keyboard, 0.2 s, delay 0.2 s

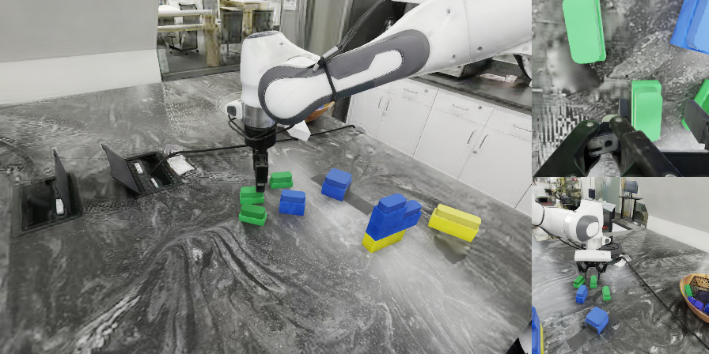R 1 437 599, 1 100 0, 8 0 -100, 56. Camera 499, 2 57 82, 100 -4 0

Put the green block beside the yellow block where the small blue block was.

> a1 f2 x1
